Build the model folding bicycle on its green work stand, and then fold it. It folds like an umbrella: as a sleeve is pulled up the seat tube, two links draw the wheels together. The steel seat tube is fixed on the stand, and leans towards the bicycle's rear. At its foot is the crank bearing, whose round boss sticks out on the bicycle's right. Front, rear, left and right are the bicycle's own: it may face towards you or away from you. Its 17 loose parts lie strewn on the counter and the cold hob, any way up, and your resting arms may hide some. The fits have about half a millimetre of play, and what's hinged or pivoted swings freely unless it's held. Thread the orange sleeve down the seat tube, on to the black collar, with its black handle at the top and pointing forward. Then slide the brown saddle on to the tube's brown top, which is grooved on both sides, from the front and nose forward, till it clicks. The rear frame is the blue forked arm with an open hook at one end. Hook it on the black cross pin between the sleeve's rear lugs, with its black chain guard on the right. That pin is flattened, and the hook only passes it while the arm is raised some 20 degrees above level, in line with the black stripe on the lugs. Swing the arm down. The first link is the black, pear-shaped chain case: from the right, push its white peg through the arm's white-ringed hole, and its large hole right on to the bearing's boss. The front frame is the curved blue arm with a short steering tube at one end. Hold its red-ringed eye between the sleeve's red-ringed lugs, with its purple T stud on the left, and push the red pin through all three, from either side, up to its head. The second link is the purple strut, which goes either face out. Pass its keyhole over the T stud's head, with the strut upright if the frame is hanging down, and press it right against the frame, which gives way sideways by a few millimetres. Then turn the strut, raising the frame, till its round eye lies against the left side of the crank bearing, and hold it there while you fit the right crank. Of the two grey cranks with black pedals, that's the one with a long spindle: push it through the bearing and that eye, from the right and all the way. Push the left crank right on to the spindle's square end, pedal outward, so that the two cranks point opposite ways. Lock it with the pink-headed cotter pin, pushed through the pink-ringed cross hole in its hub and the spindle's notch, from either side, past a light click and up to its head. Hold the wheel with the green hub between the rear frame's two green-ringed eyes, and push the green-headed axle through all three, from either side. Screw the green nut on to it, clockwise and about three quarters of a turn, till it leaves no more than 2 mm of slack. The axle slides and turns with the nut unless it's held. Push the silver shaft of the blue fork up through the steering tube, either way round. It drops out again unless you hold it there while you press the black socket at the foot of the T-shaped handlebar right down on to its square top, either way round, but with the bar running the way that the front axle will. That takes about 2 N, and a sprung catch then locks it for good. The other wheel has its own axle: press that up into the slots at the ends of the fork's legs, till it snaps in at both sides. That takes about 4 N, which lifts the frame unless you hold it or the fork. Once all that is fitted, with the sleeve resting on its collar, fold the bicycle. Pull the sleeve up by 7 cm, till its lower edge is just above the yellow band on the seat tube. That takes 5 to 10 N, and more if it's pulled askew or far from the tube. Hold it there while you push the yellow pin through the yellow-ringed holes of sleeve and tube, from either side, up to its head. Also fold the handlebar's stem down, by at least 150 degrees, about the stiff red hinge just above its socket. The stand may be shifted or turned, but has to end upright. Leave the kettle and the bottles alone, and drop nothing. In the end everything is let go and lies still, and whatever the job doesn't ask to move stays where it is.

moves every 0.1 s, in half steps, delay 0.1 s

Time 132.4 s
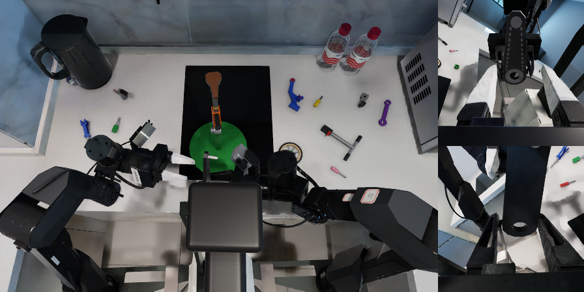C571 R494670283403522510521557579040 L487663289598489482479442421047

L542492494504502499500
L538492493
L531492495
L518496497
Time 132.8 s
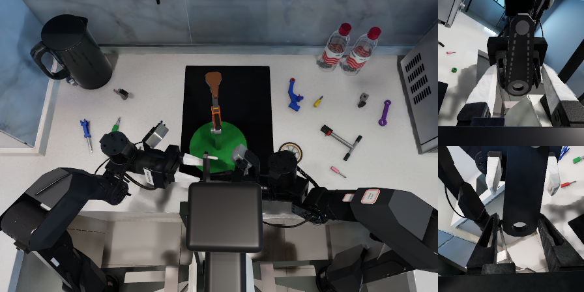C571 R494670283403522510521557580040 L494662289598489481478442421047

L509496499
L502496501500498500460
L501496503500498500460
L499498502500500500467
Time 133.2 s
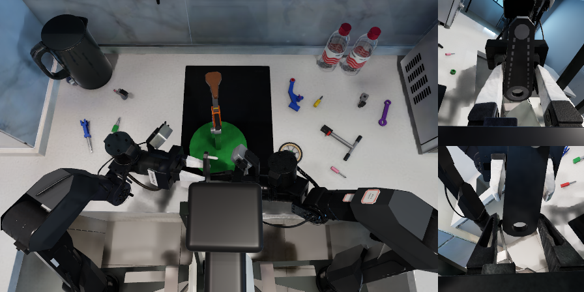C571 R494670283403522510521557580040 L495662288598489481478443421032

L499498502500500500470
L499498502502498501470
L499498502502498501470
hold
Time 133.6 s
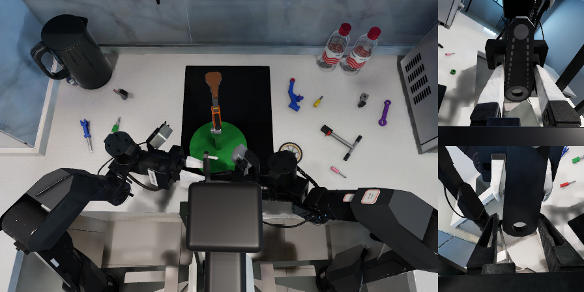C571 R494670283403522511522557580040 L495662288598489481478443421031

hold
hold
hold
hold
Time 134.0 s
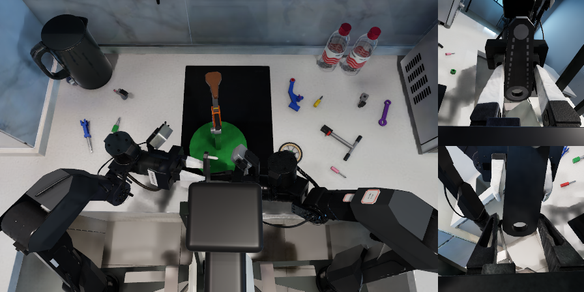C571 R494670283403522510522557580040 L495662288598489481478443421031

hold
R502500501500500500514
R502500501500500500510
R502500501500500500508
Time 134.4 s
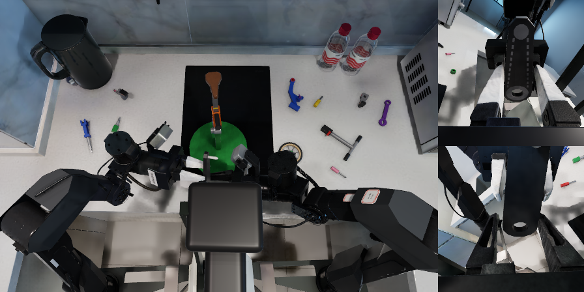C571 R494670282403522510521557580045 L495662288598490481479442421031

R503502503
R511502504
R518500502
R531502508504506495500 L498500506498498499490
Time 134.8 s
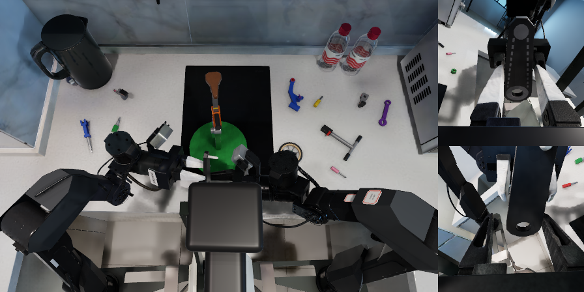C571 R495669282403521509520556580049 L495662288598490481479442421031

R539506515507510492500 L496502513496496501490
R543522537520520483500 L491506535489492503490
R541536555531528476500 L487510555484486503490
R538550573541532463500 L478522581475478505490
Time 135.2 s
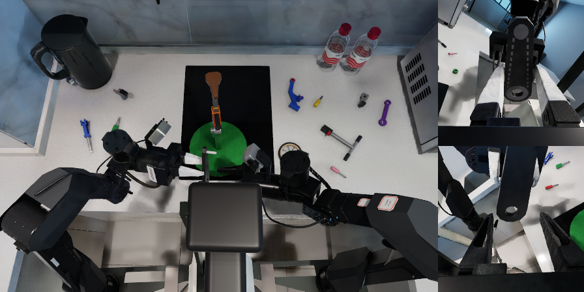C571 R501671287406526521531545584049 L494662292598489485482439423031

R533556588553536452500 L471530598467474506490
R525544586557530447500 L472552602458476506490
R518536577558522443500 L476566595450480505490
R509516566557512447500 L490584572448486506490
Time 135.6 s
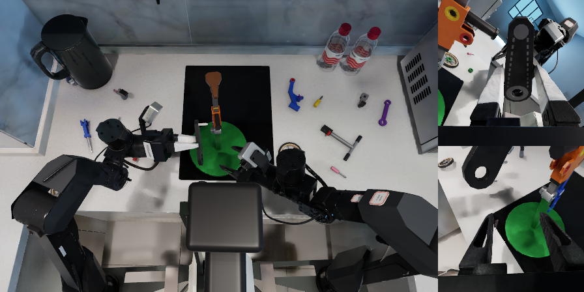C571 R509679304426540554557494582049 L490667310600491503495421439031

R500506552551506451500 L500590552450492505490
R498502539537504463500 L506584533455496503490
R496502526524504472500 L507580525459498504490
R497504516514504481500 L505568516465498504490
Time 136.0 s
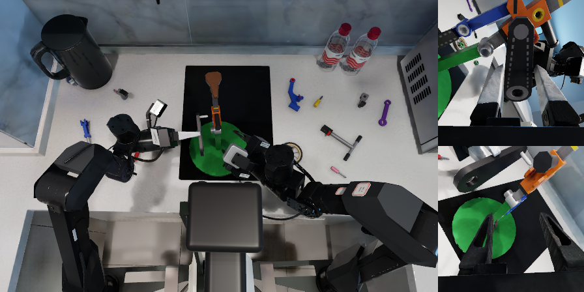C571 R510680314442540571552450570049 L490682319599496510500405468031

R496504507507500492500 L503560516470498503490
R499504502 L503546511477498501490
R500504500 L501536509483498501490
R501504503 L501520504491500501490
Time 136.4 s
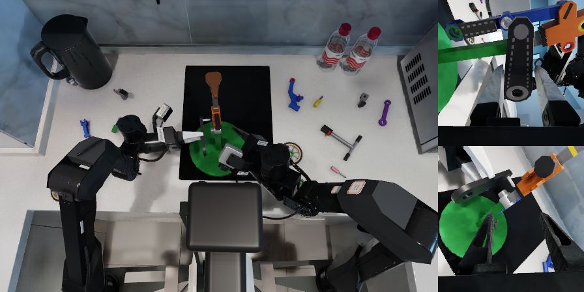C571 R509679315445540573549444567049 L491692322599500512501401486031

R502504501 L499508502
R502504501 L497504501
R502504501
R501504503
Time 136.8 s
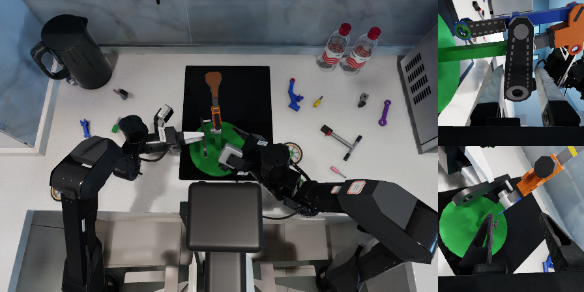C571 R509679315445540573549444567049 L491694322599500512502401488031

R501504503
hold
R500504500
hold
hold
R500504500
R502504501
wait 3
L503500497
L506502495501500498490
L506502494
L506504495
L504502495
L504498495
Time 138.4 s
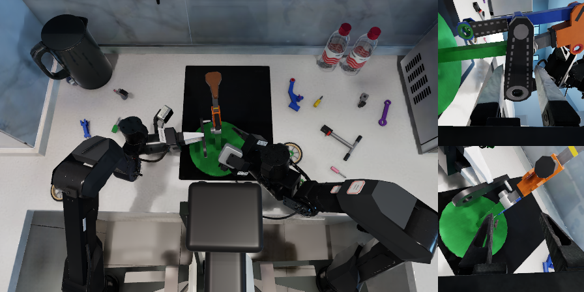C571 R509679315445540573549444567049 L491694322599500512501401487031

L503498497
L505498497
L505498497
L505498497
L503498497
L503498497
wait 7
L502498501
L503496503
L503498503
L503500503
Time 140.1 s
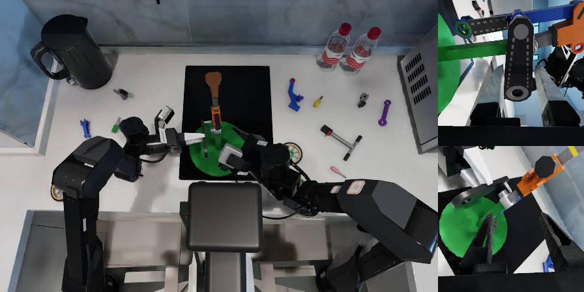C571 R509679315445540573549444567049 L491694321599500512501401488031

L503500503
L503500503
L504498501
L503496499501498498490
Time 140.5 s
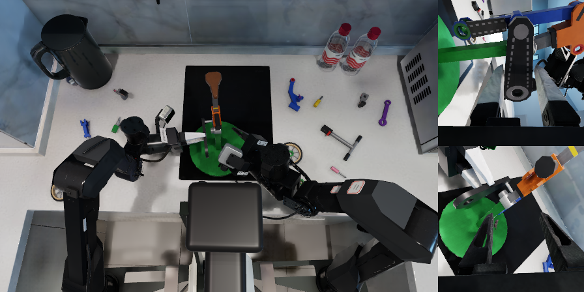C571 R509679315445540573549444567049 L492694322599499512501401488031

L503498497
L503504497
L504506499
L504504501
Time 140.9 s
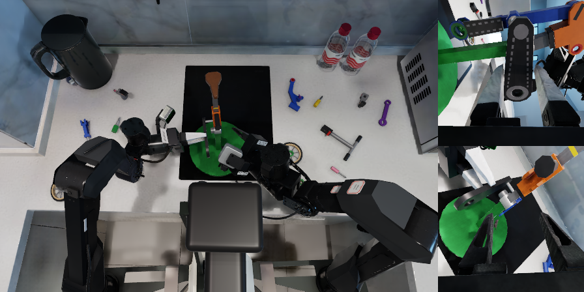C571 R509679315445540573549444567049 L492693321599498513500401487031

L503500499
L503498497
L506500502
L508504507
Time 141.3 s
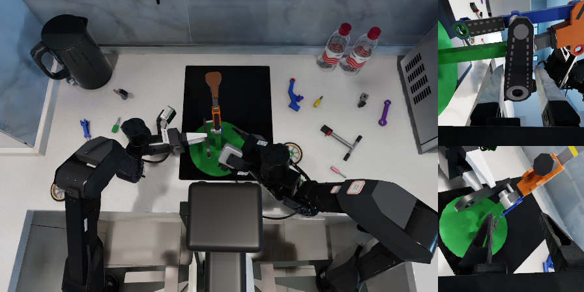C571 R509679315445540573549444567049 L493694321599499513500401487031

L511504506
L500500500
L500500500
L497500503
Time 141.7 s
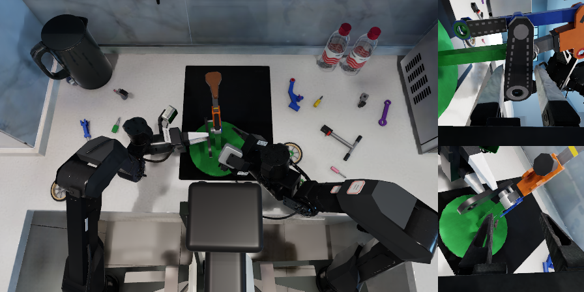C571 R509679315445540573549444567049 L494694322599499513500401488031

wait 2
L497500503
L495498503502502501490
L496498505
L499500508
L501498503
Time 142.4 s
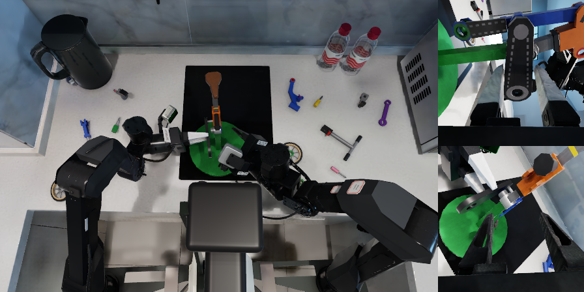C571 R509679315445540573549444567049 L494694322599499512500401488031

L501496496
L502502494
L503506497
L504504501
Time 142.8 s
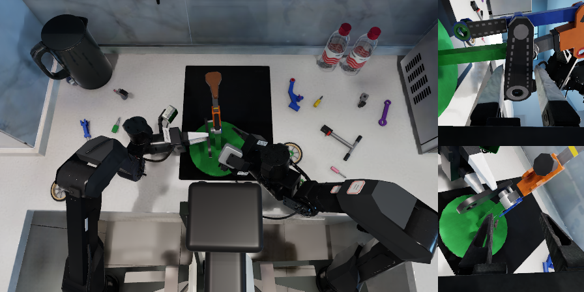C571 R509679315445540573549444567049 L494694322599499512500401488031

L503500503
L504498501
L503496499
L504496501
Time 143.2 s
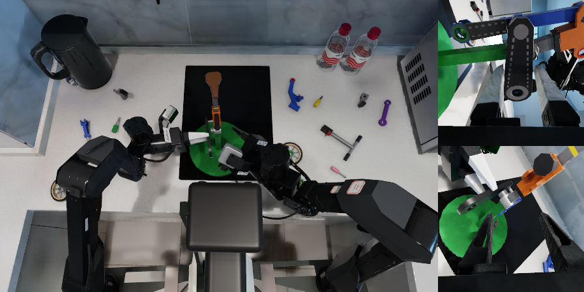C571 R509679315445540573549444567049 L494694322599499512500401488030

L503502505
L503502505
hold
hold
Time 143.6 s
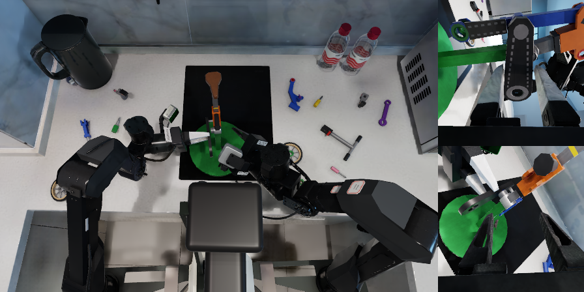C571 R509679315445540573549444567049 L495694322599499512500401488030

hold
L498500512
L495498522
L493492536
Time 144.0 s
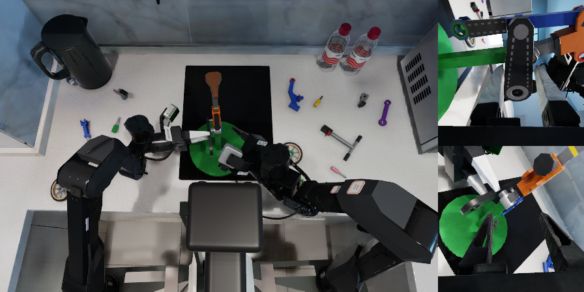C571 R509679315445540573549444567049 L495694323599499512500401488030

L489488547
L491480549501500498490
L490474545501502496490
L492480531501504496490
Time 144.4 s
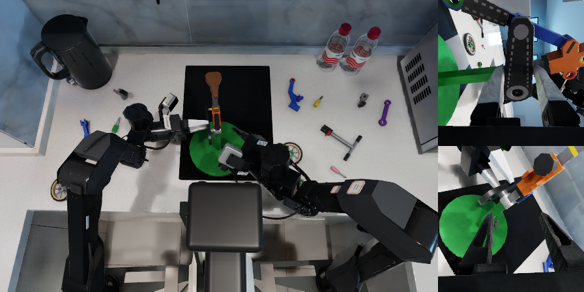C571 R509679315445540573549444567049 L494691331599498511500401488030

L493486521501504496490
L497494510
L498498506
hold
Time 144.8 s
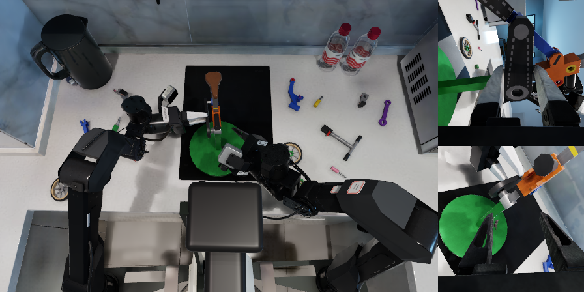C571 R509679315445540573549444567049 L493689335600496509497401487030

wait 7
L498502499
L500502500
hold
hold
L504500499
L506500500
L506500500
L506500502
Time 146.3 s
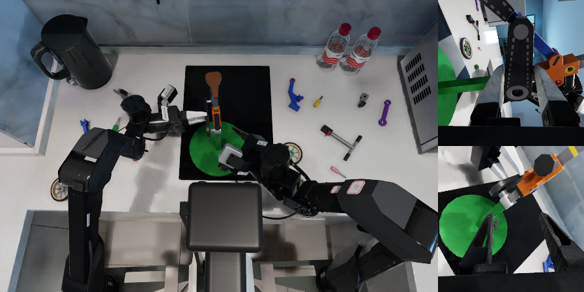C571 R509679315445540573549444567049 L493689335600496509497401487030

L505498497
L506498495
L506502494
L506504494
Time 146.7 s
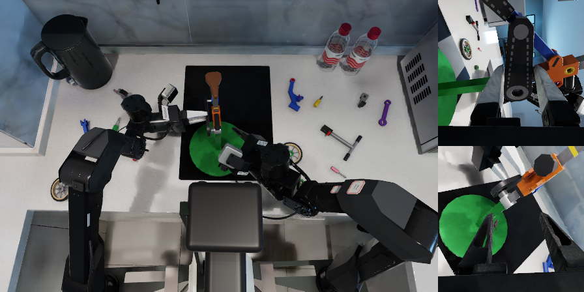C571 R509679315445540573549444567049 L493689335600496509497401487030

L505504497
L506500500
L507498498
L505494497
L506494495
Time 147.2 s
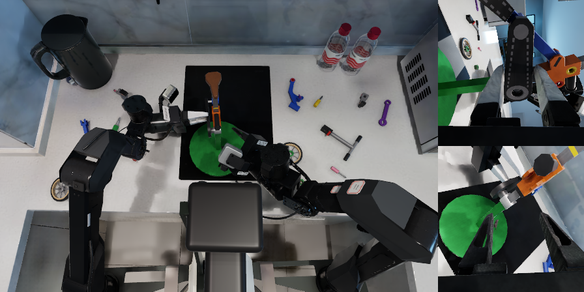C571 R509679315445540573549444567049 L494689335600496509497401487030

L506498494
L506500495
L507500498
L504500499
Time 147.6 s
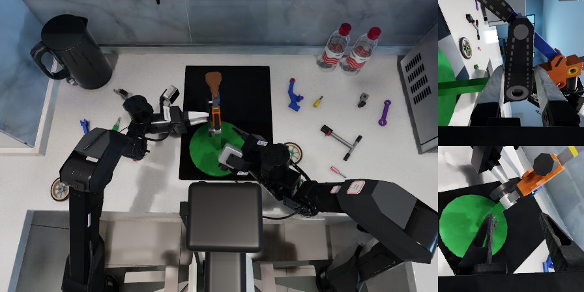C571 R509679315445540573549444567049 L494689335600496509497401488030

L505500497
L503498497
L503498497
L503500497
L504500499
L504498499
L503498497
L503498497
L503500497
L503500497
L503498497
L503498499
L504498499
L503500497
L503498497
L503498497
L503498497
L503500497
L503500497
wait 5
L499500502
L497500503
L503498505
L509498505
L511498504
L506498502
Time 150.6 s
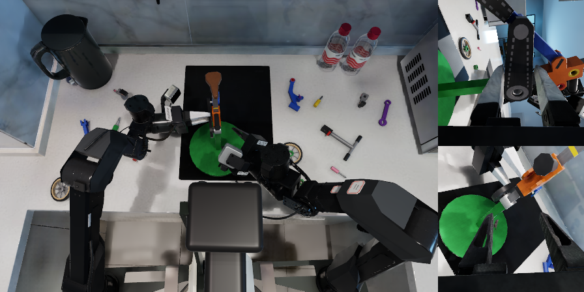C571 R509680315445540573549444567049 L496689335600496509497401488030

hold
hold
hold
R501498515498500499487 L499498502500500500514
R502494532498500499487 L497500501500498500510
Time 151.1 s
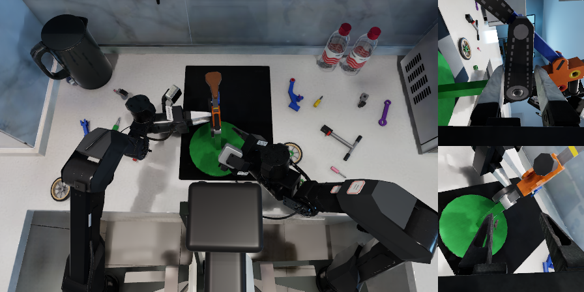C571 R509680315444540573548444567046 L496689335600496509497401488031

R513490565499502497493 L497500501500498500507
R520490588497502495500 L496502501
R538508604492504491500 L487502500
R549526610487504489500 L479500500
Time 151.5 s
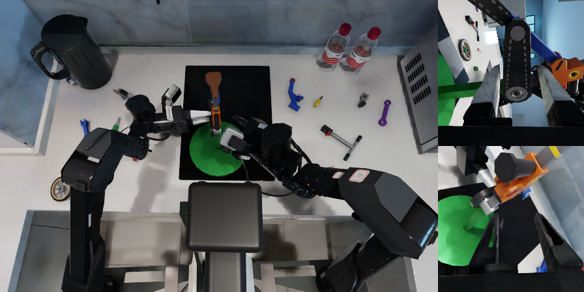C571 R511679327444543571546445569037 L496689335600496509497401487039

R567558601477504486500 L458494506503494503500
R579580590471504485500 L441486513506486506500
R595594578466506487500 L416462526519472514500
R605596571465506491500 L404444532528460524500
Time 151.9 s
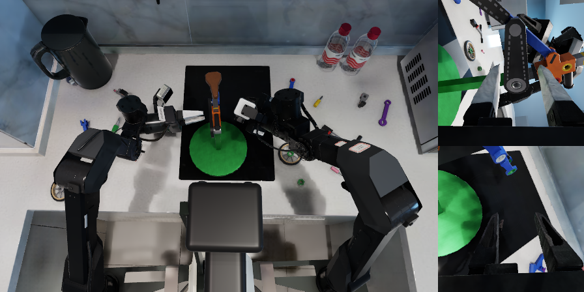C571 R523690344448559562542453578037 L489688336599499515502401483039

R619594561464508495500 L382426528538448539500
R628590553463512499500 L371418516544442552500
R637582539463516505500 L362422486541446563500
R642574530463516509500 L358432464536452570500
